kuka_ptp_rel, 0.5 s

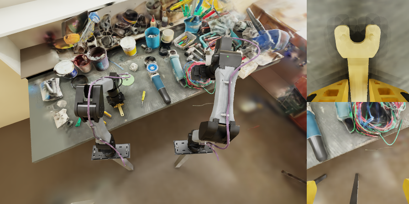R joints -13 77 97 -84 -7 -11, 269 -277 308, 44 1 -90, -1 -100 -2, 93. L joints -5 104 60 -46 1 -25, 295 201 15, -2 -1 -100, 34 -94 0, 19. Camera -197 -13 925, 48 -1 -88, -6 -100 -2

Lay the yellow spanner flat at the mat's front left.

L: PTP_REL {A1 -0.20, A2 0.10, A3 -0.03, A4 0.16, A5 0.01, A6 -0.17}
L: GRIP(0.0)
